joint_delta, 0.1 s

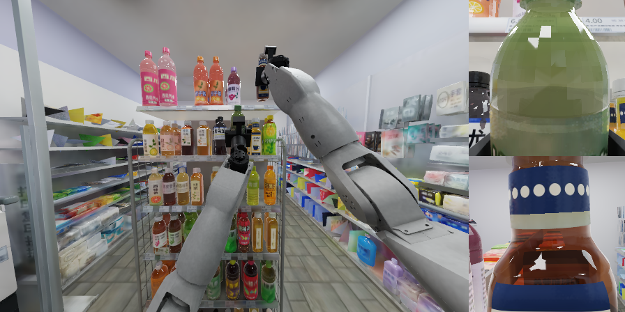R joints -100 -6 29 59 -42 -41 -26, 790 -79 376, 95 5 32, 5 -100 0, 42. L joints 58 1 -23 -94 9 20 -25, 732 43 134, 77 1 64, 1 -100 0, 63. Torso joints -485. Base. Camera 129 58 61, 100 0 -9, 0 -100 -1

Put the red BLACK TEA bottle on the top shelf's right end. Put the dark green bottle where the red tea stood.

R467512528388506554552458 L514512494542513474498460 B500500500
